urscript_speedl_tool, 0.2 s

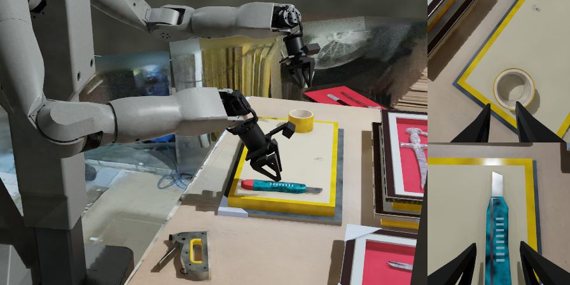R 163 799 1524, 56 83 -10, -17 0 -98, 51. L 282 713 1948, 24 85 -47, -91 2 -42, 29. Base. Camera 892, 0 42 91, 100 0 0

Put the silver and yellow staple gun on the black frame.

speedl(in_tool([-0.003, 0.005, -0.006, -0.01, -0.03, -0.03]), a=5) # right
rq_move(111) # right
speedl(in_tool([-0.006, 0.014, -0.024, -0.01, -0.01, 0.00]), a=5) # left
rq_move(171) # left
set_base([0.000, 0.000, 0.00])
